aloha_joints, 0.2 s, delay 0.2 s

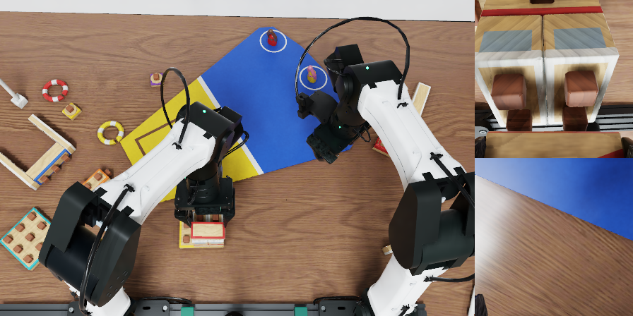R joints 11 110 90 -72 -1 -32, 344 -183 113, -3 0 -100, 68 -74 -2, 79. L joints -34 104 78 -85 17 -31, 178 74 115, -45 -7 -89, 3 -100 6, 63. Camera 15 40 893, 36 -3 -93, 0 -100 3
[-0.598, 1.811, 1.353, -1.477, 0.305, -0.536, 0.63, 0.199, 1.917, 1.565, -1.257, -0.018, -0.558, 0.79]

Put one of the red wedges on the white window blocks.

[-0.602, 1.899, 1.350, -1.471, 0.287, -0.539, 0.60, 0.199, 1.917, 1.565, -1.257, -0.019, -0.558, 0.80]
